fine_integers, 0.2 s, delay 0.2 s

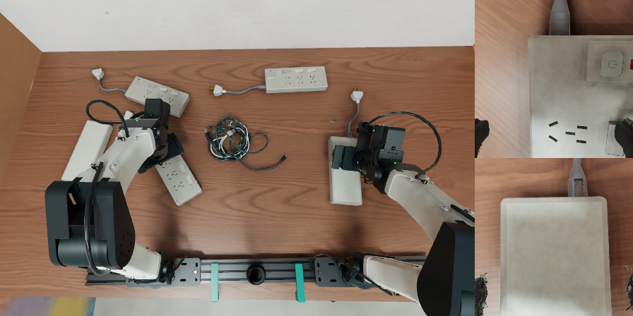R 326 -286 59, 52 -1 -85, -8 -100 -4, 92. L 324 293 60, 9 28 -96, 53 -83 -19, 92. Camera 75 31 788, 32 3 -95, 0 -100 -3
32571,-28594,5928,-30059,1441,-8446,9180,32441,29299,6024,-27807,-7754,-2443,9156

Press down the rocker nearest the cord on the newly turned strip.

32569,-28594,5938,-30059,1441,-8446,9239,32722,29009,5953,-28099,-7718,-2370,9239
